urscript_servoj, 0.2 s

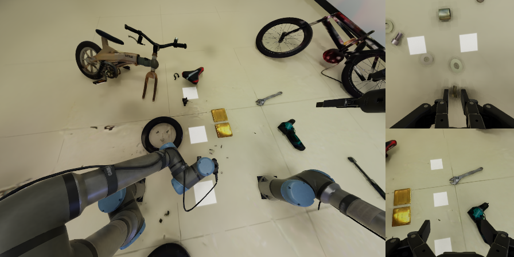R joints -73 -54 -111 -79 82 14, 370 -517 422, 48 -2 -87, 0 -100 2, 87. L joints -147 -100 -129 -42 91 32, 127 23 19, 0 0 -100, -100 -3 0, 25. Camera 105 87 807, 37 -3 -93, -1 -100 3
servoj([-1.2754, -0.9346, -1.9320, -1.3815, 1.4315, 0.2507]) # right
rq_move(0) # right
servoj([-2.5584, -1.7372, -2.2571, -0.7300, 1.5940, 0.5514]) # left
rq_move(183) # left

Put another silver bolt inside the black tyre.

servoj([-2.5583, -1.7471, -2.2599, -0.7188, 1.5937, 0.5513]) # left
rq_move(185) # left
